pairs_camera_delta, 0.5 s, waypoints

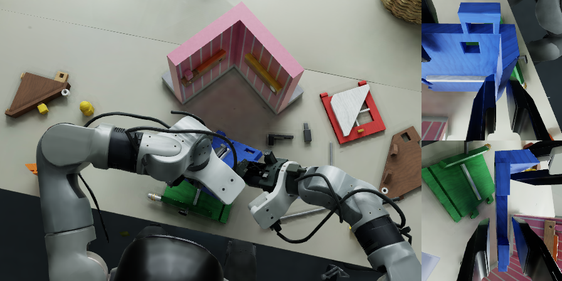R 57 59 822, -74 -7 66, -44 -69 -57, 23. L -16 79 824, 9 45 89, -66 69 -29, 10. Camera 936, 0 -25 -97

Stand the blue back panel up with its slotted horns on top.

R: position x=-1 y=+1 z=+1 rotation rx=+0.3 ry=+0.1 rz=-0.4 grip=-23 | L: position x=+0 y=+0 z=+0 rotation rx=-0.1 ry=+0.0 rz=+0.0 grip=-10
